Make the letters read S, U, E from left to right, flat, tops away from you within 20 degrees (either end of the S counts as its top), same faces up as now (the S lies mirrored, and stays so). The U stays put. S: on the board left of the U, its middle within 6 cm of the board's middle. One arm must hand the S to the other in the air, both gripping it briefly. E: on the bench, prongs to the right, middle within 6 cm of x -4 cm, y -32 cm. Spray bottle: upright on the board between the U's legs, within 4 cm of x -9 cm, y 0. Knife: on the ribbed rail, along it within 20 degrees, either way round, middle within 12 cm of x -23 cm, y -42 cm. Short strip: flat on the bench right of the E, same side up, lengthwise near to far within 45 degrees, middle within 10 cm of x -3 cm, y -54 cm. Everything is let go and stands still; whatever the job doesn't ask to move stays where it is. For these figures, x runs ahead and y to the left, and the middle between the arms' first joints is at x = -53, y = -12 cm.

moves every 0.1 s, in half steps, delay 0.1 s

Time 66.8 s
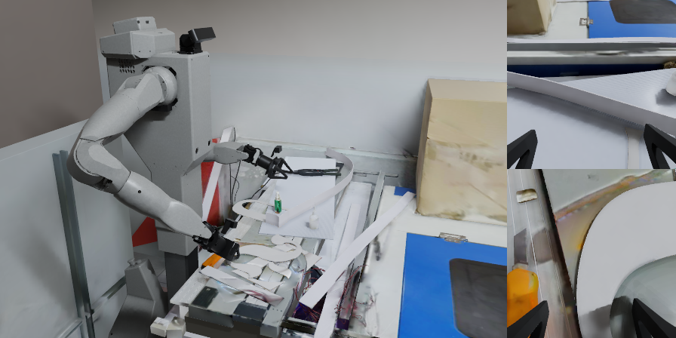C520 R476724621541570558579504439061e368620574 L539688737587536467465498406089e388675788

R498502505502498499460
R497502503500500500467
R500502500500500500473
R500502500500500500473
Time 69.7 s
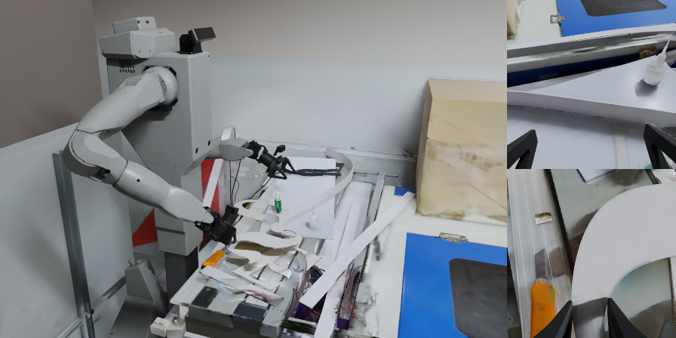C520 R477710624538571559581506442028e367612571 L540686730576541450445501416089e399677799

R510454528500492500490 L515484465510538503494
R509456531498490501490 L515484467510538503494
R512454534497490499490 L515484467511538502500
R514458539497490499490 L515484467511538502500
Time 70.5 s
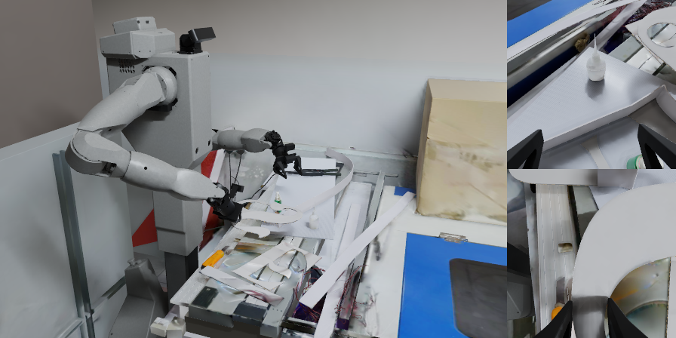C520 R481694638529573562588505453028e371612570 L542681714538554424409505458077e437672821

R522478560500486500490 L521480469509536501500
R522480560500486500490 L521480471510536503500
R521482558499486498490 L521478471511536500500e615458511
R514488538499492498490e519536512 L518482480506522500500e577468508
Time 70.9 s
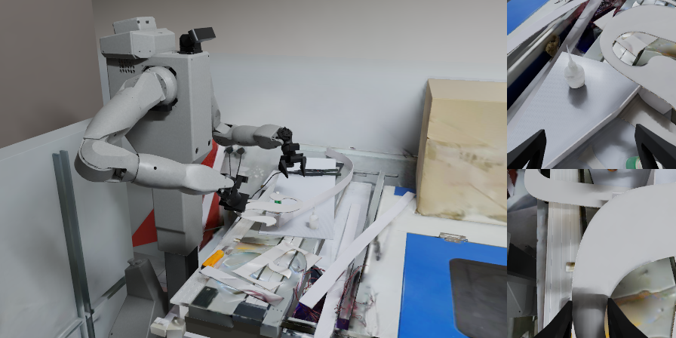C520 R485690648523573564592505461028e376619572 L544679707516559421402504483074e457667824

R512490532500492500490e517532511 L517482483506522500495e573470501
R503498533499492503490 L512488481507526502495
R504498535499492503490 L512488481507524502500
R511492530 L520482484506518498500
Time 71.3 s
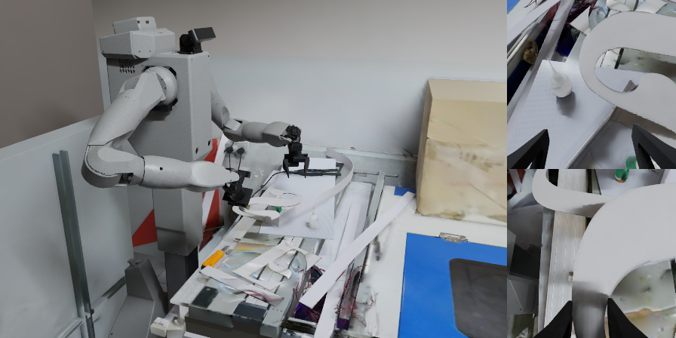C520 R486688654519574565594506467028e380624573 L544678703500563422400501501069e471662823

R508492523500496500490 L514486486504518499500
R504496516498496501490 L512490487504516501500
R505498515 L510492488504514501500
R502500512 L510494492504508499500
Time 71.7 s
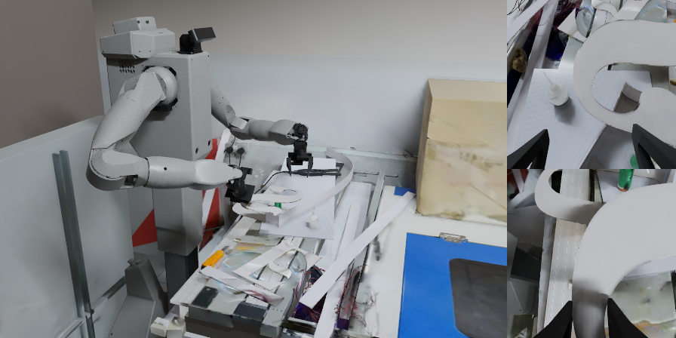C520 R488686657518574565595505469028e383626574 L546675700490565425401500514069e479659821

R500500513500496500490 L509494495502506499500
R501500515 L504496494502508499500
R504498516500496500490 L502500493503510501500
R502500512 L502496495
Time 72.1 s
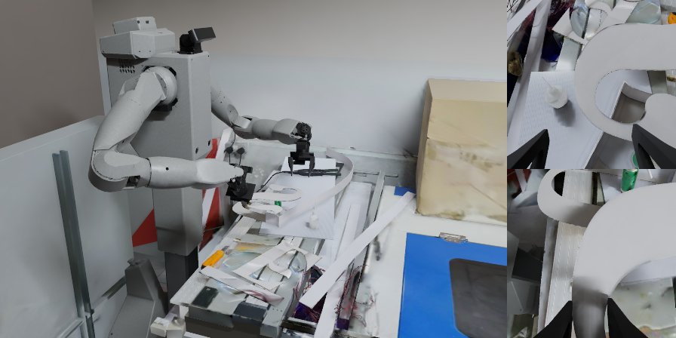C520 R489686659516574566595505471028e384627575 L546675698486566426402500519069e483657819

R502502506 L506496498
R499504503
R499504503
R499504503
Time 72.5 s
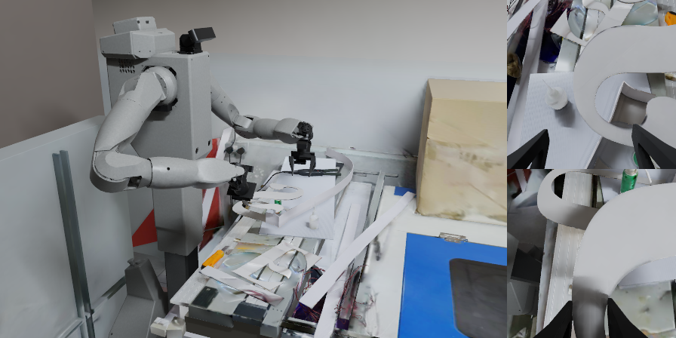C520 R489685660516573566596505471028e385628575 L547674698485566427402500521069e485657818

R498504501
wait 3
L502506493
L501512485497500499500
L499528468496502499500
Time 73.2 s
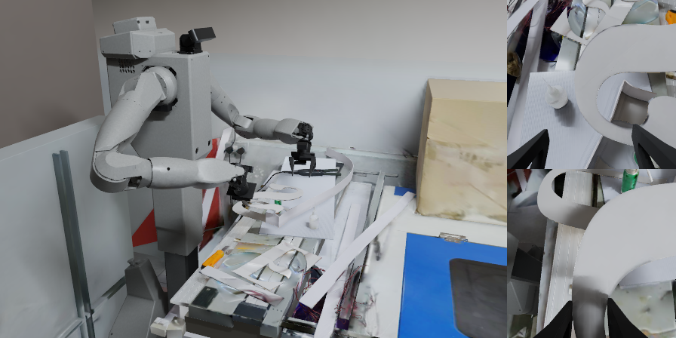C520 R489686660516574566596505471028e385628575 L547675698485567427402500521069e485657818

L496534455494502500500
L496526465
L495516470496502501500
L499516473
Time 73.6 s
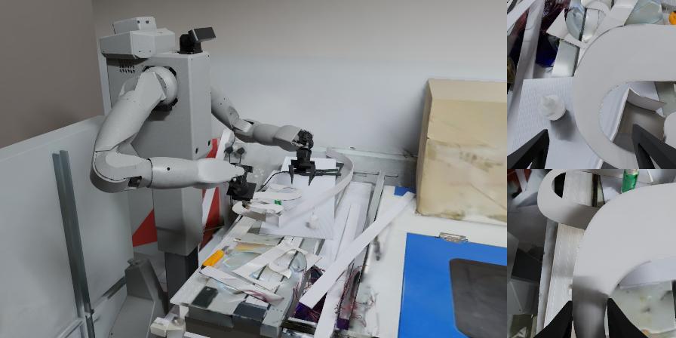C520 R489686660516574566596505471028e385628575 L546682691483565426403500522069e484660813

L504518475
L502512476496500499500
L496510476
L498510482
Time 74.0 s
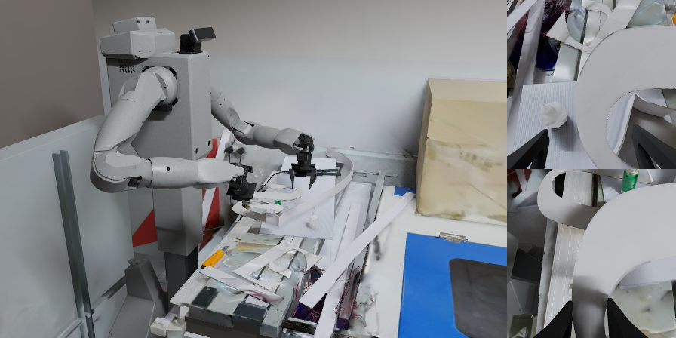C520 R489686660516574566596505471028e385628575 L547685688483564425403501523069e484662810

L497510486
L497508486
L500506487
L500504487
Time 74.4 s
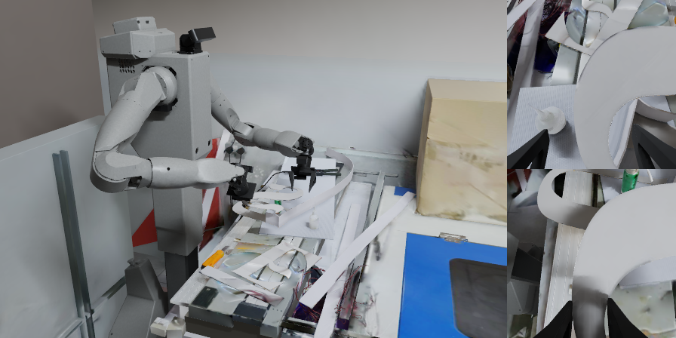C520 R489686660516574566596505471028e385628575 L546687685483563424403501523069e484663808

L500502489
L500500494
L501498496
L501498497
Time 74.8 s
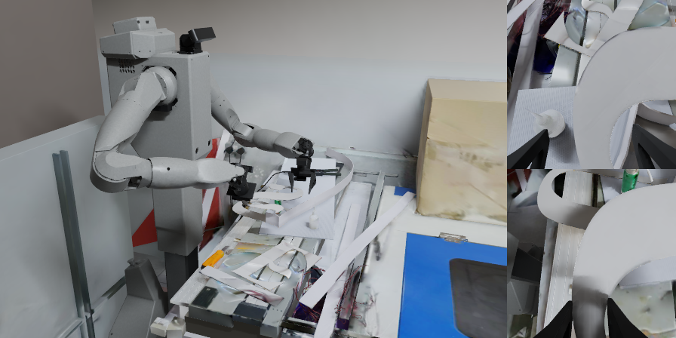C520 R489686660516574566596505471028e385628575 L546688684483563424403501523069e484664807

hold
L501498497500500500460
L501498497500500500460
L499498498500500500460
L502500499500498500466
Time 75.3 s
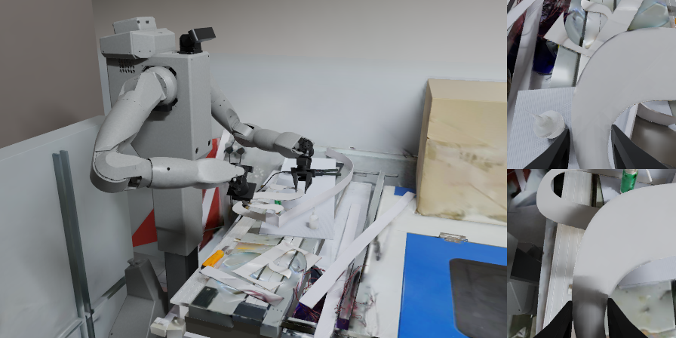C520 R489686660516574566596505471028e385628575 L546688684483563424403501523032e484664806

L502498499500498500471
L502500499500500500471
L502500499500500500471
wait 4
R499500503500500500533
R499500503500500500533
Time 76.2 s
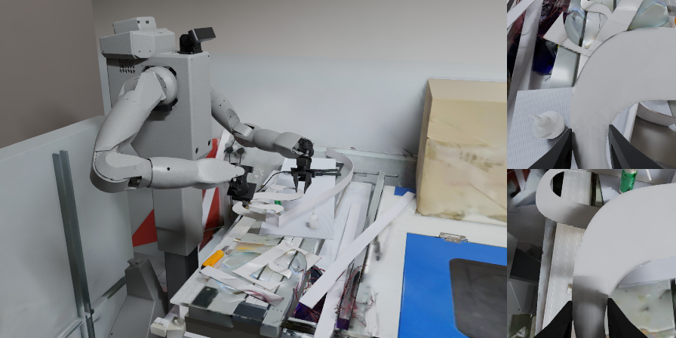C520 R489686660516574565596505471030e385628575 L546688684482563425403500523030e484664806

R501500502500500500529
R505502496499502498508 L494498500
R503502497 L494500502
R504502499 L496500501
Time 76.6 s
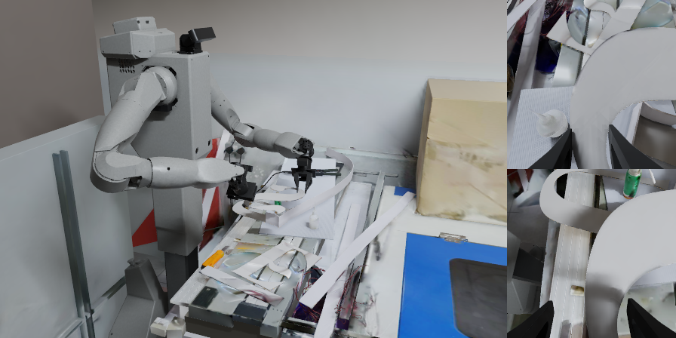C520 R488685661515574566596505472059e385628575 L547688684484564425403502522030e484663806

hold
R498492490
R496482484
R494470472
R492462460
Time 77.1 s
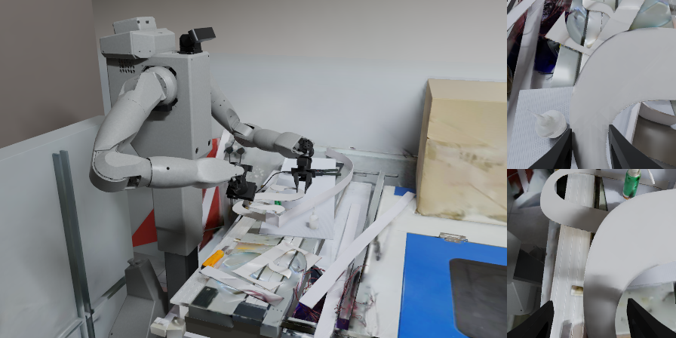C520 R488684660515573567596506472059e384627574 L546688684483563425403501523030e484663806

R497464463
R497472469
R496484484
R498492494
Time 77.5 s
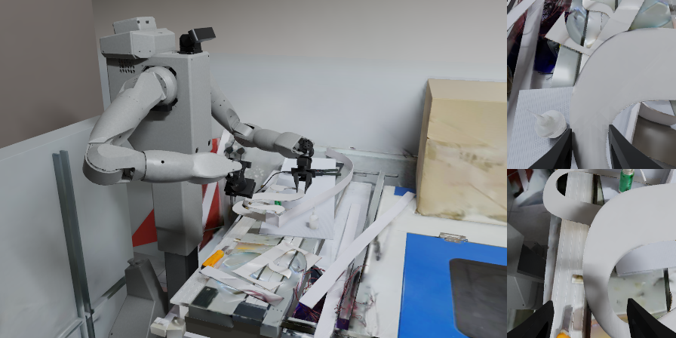C520 R487679654516574566596505471059e381621572 L546688684483563425403501523030e484664806

hold
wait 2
R502498493 L498500511500494500490
R502500487 L498500524500488500490
R502502482 L494502547500478500490
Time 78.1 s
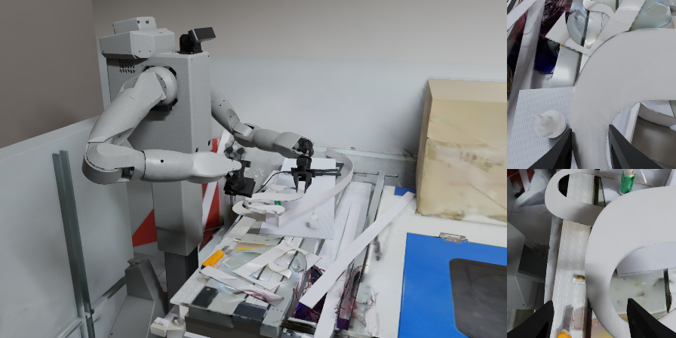C520 R487678654515573566596505472059e381620572 L546687684484563424402501521030e482664807

R501502480 L496506572503468501490
R501502485 L492508554503480501490
R501504478 L485512552503480501490
R502508471 L492500560500474500490
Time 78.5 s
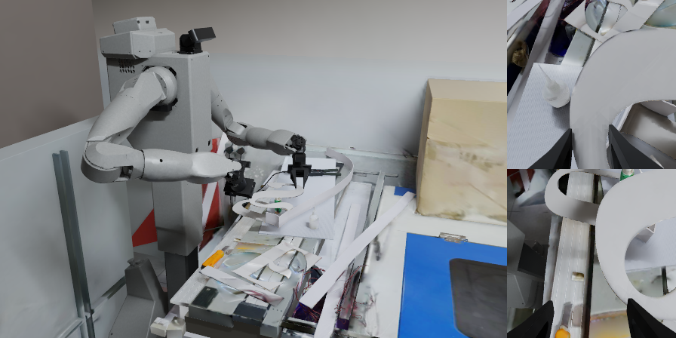C520 R487678652515573567596505473059e380619571 L546688695498564423400501503030e473665816

R502510470 L490498555498476501490
R502510470 L487512562503476503490
R501510468498502501500 L489508568503470501490
R500508472 L490500555500478500490
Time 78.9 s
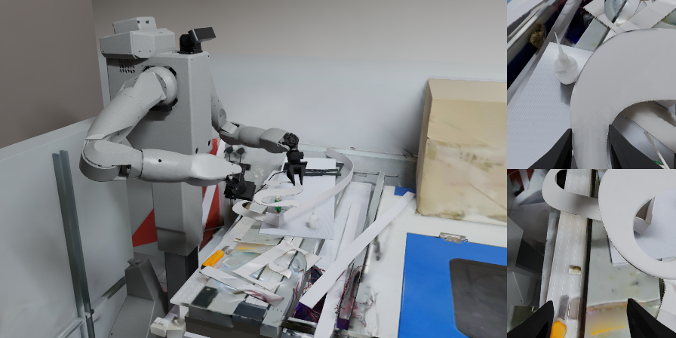C520 R487679647516573566596505472059e380618571 L546687706511564424401500485030e463666823

R505512468498506501500 L485508557501476502490
R507518466500506500500 L491504567501470502490
R505518473 L491500557501476502490
R506522470499508503505 L484508555501476502490
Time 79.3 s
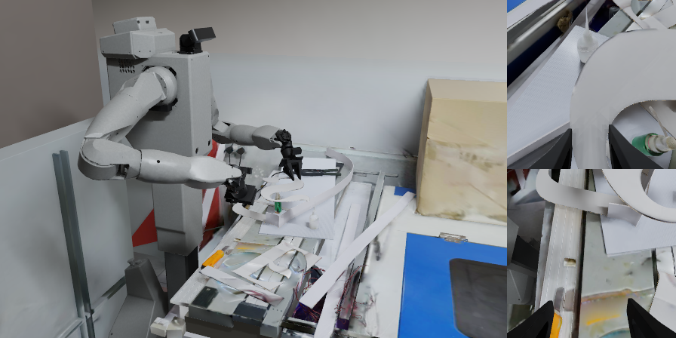C520 R488681641517573566595504470059e379617570 L546687719526564428406500467030e450666828

R508522469499510503505 L485504559499470503490
R506520475498506501500 L489500551498474501490
R509524471498508501500 L485508552501476502490e442496515
R512528470498510501500 L487502558501472502490e436494513
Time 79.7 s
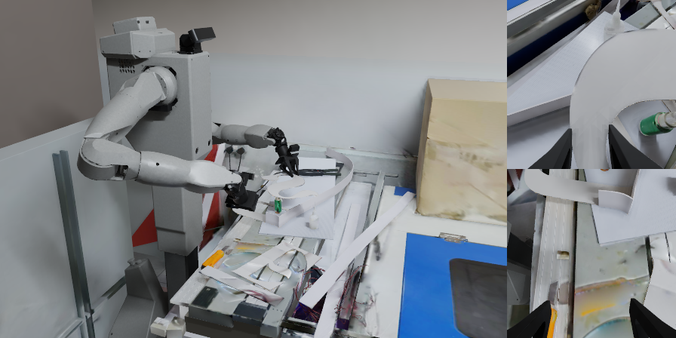C520 R490684636520574565594505466064e378617571 L544687730538565434413500450030e437667830

R508524476498508501500 L491498552500478500490
R510526479500508500507 L493506556501476502490
R514530476500510500507 L490504559499472503490
R511526483501510502505 L491500552498474501490
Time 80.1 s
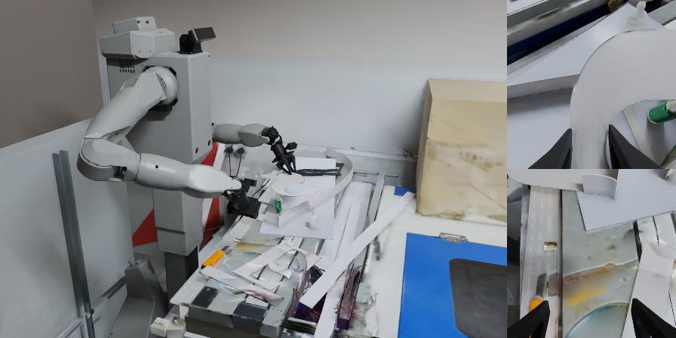C520 R492689630524575562591504460068e378617571 L543687741548565441423499436030e426667831

R510526481499510503505 L488508554500476500490e444496497
R511528479499510503500 L488510560500474500490e442492500
R513528483500510500500 L490506559500476500490
R512530481500510500500 L492514565503474501490
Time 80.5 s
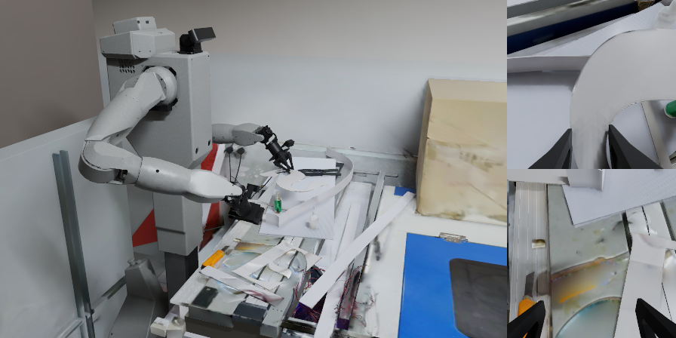C520 R495693626528575560589504454074e379619571 L542688753558565451436499423030e415667829

R510530479499510503500 L487516562499474503490
R511528479499510503500 L488512562498474501490e447494490
R513528483501510502507e502524510 L489516568500472500490e449490493
R512530481501510502507e502524510 L486518567500474500490
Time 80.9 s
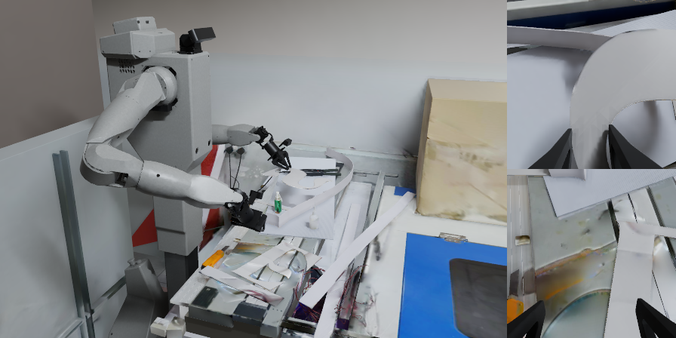C520 R498697622531575558586504449075e379622572 L541691766565566462452498413030e404667825

R509532484499510503500 L491512567502474499490
R506534483499508503500 L488516566500472500490
R510532481498510501500 L488516566500472500490e459496481
R510532481498510501500 L491514567500474500490e466492489
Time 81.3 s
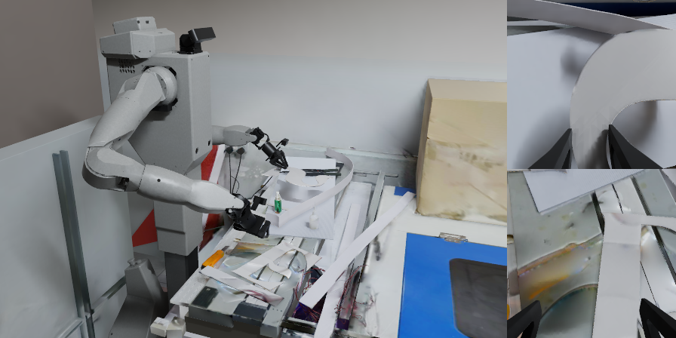C520 R501701618535575556582504443080e380625574 L539694779571566475469498405030e396666821

R509530484499508503507 L489518568501476502490
R512530485501508502507 L491518576502472499490
R512528487501508502500 L492518565500472500490
R510528492499506503500 L493534551498480501490e483498489
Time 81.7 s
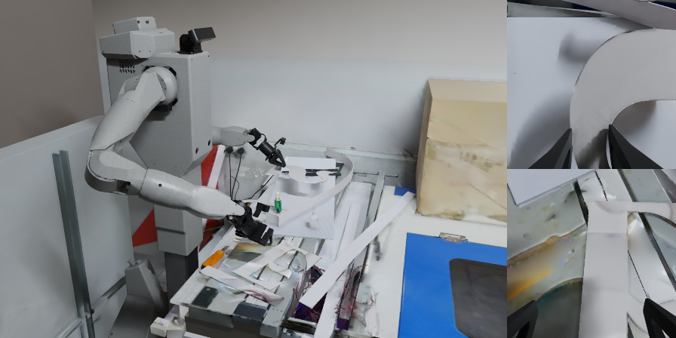C520 R504706614538576553579504438086e381628575 L537697794574567489486499401030e390666817

R511530496498506501500 L498548552500482500490e492496503
R510526498 L499542545502488499490
R506524500501504502500 L503546531503492501490
R506522498 L508544516
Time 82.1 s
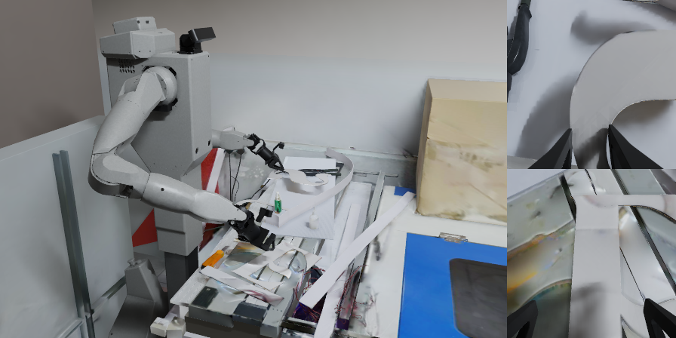C520 R506710613540576552576504436086e383631577 L536706802574567497497498400030e388666815

R506522498498504501500 L510544511
R506518500 L510536509e510500511
R502512499 L506520504e507498512
R501510502 L508510505
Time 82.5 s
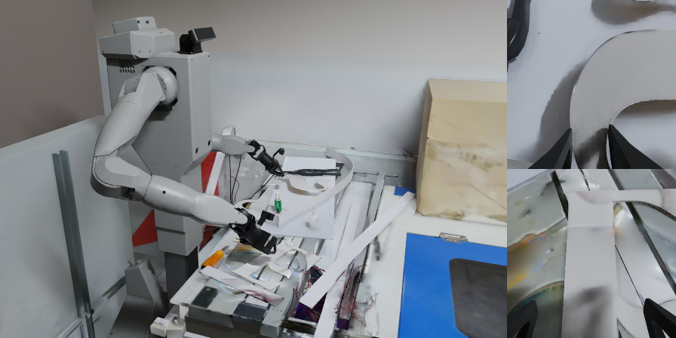C520 R508713613541576551575503434086e384633578 L537714805573568497499498400030e389667815

R500512500 L506512504
R501512502 L504516505
R499512503 L503516503
R501508502 L507512502
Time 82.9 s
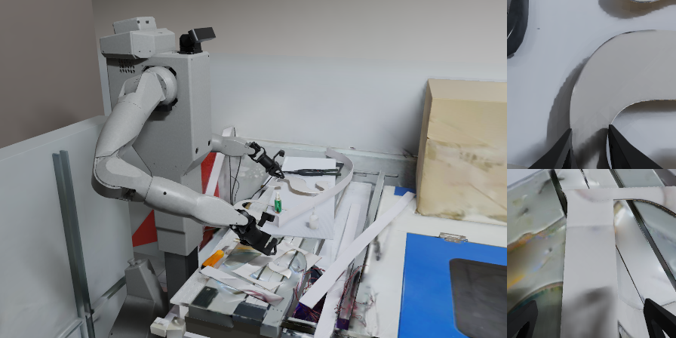C520 R508714613541576551575504434086e384634578 L537718806574568498499498400030e389666816

R500508500 L509504501
R503512501 L507504502
R504514505500502500500 L506506500
R504512505 L504504499
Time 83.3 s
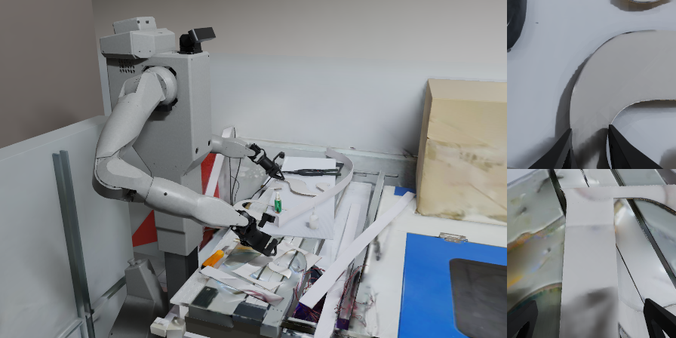C520 R508715613541576550575504434086e385634578 L537720806574567498499498400030e390667816

R501508504 L506500498
R498506501 L505498502
R497504499 L505494502
R497504499 L506494500
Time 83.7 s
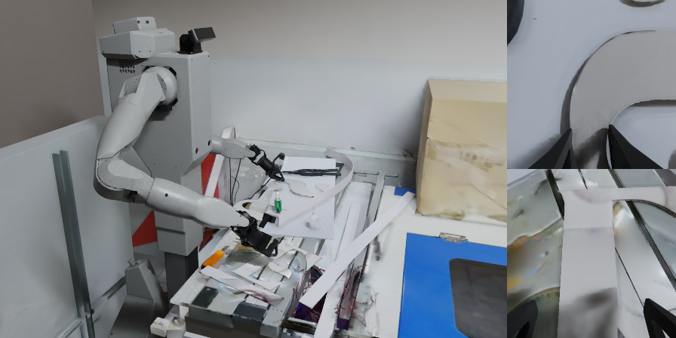C520 R509716614541576550574504433086e385635579 L537721806574568498499498400030e390667816

R497504499 L504494501
R497504499 L504496501
L503498501
L502498499
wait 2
L500500500502500499531
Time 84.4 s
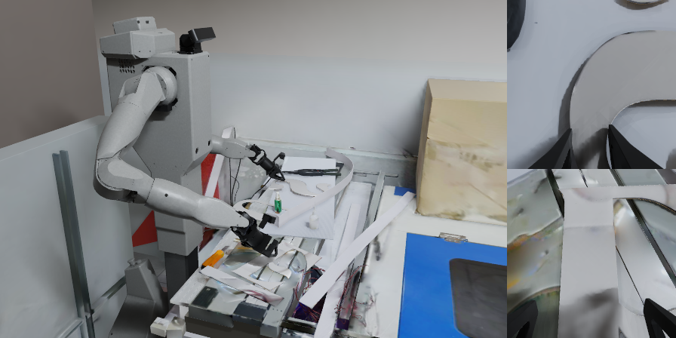C520 R509716614541576550574504433086e385635579 L538720806574567498499498400030e390667816

L500500500502500499531
L500500500500500500528
L498504501501500502508
L498504501
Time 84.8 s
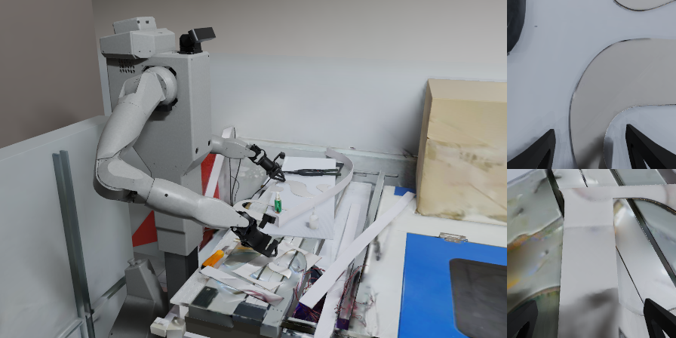C520 R509716614541576550574504433086e385635579 L538720806575566498499499400059e390667816

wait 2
L496492501
L494484502
L488462507500500500507
L478448510500500500507
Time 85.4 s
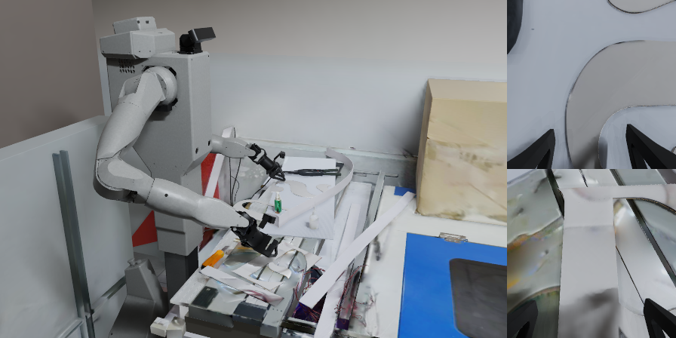C520 R509716614541576550574504433086e385635579 L538718804574567497498499400060e390666816

L466430519500498500521
L459424515500498500518
L463438509500500500518
L470460507500500500510
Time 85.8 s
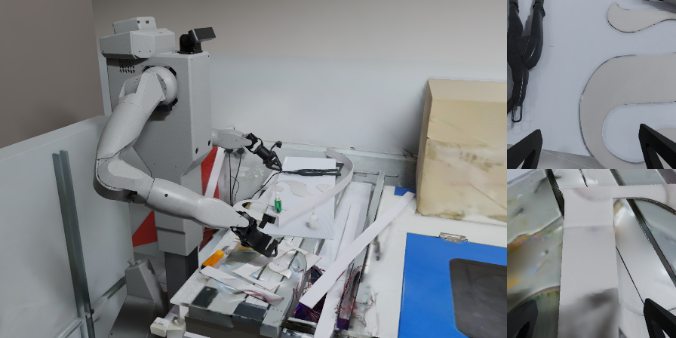C520 R509716614541576550574504433086e385635579 L533703807575566497497499400082e385663818

L483484506499498503506
L491496505
L496502501
hold
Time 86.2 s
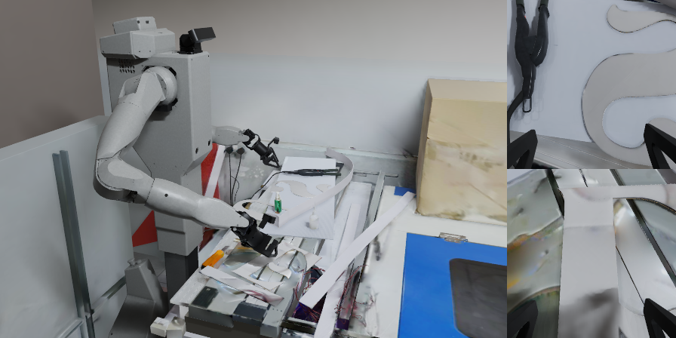C520 R509716614541576550574504433086e385635579 L530700808574567498498499400089e381661819

hold
R503504503
R505508507
R510514516497500499500
R515518524
R518520525
